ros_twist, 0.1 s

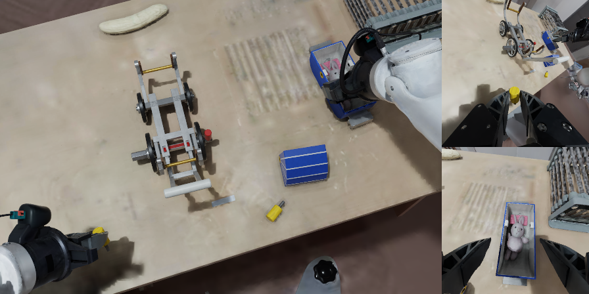R 589 -340 69, 49 10 -87, 20 -98 1, 88. L 401 170 132, 29 -60 -74, -36 -79 50, 17. Camera 175 26 1003, 35 -9 -93, -26 -97 0

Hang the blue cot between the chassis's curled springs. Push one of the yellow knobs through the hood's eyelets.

right_twist: {linear: {x: 0.000, y: 0.000, z: 0.000}, angular: {x: 0.00, y: 0.00, z: 0.00}}
right_gripper: {position: 0.088}
left_twist: {linear: {x: 0.077, y: -0.093, z: -0.031}, angular: {x: -0.46, y: -0.03, z: 0.52}}
left_gripper: {position: 0.002}
